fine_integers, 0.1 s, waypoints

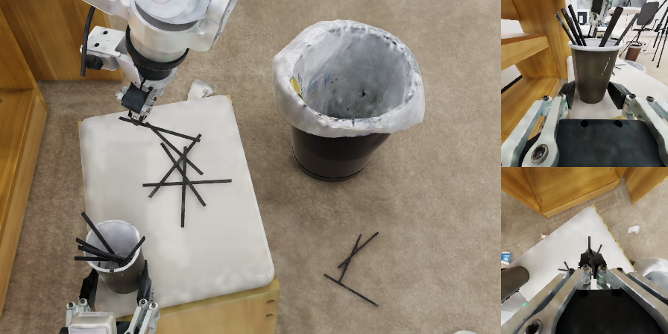R 583 -35 485, 27 15 -95, 47 -88 0, 3. L 434 95 455, 75 -62 -23, -64 -77 0, 56. Camera 130 149 1138, 39 -33 -86, -64 -77 0
58288,-3549,48510,-29385,-7401,-4620,265,43389,9466,45516,20454,-7418,16218,5582

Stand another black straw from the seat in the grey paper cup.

57932,-3073,49718,-28886,-7676,-5351,0,43346,9413,45459,20472,-7399,16210,5072
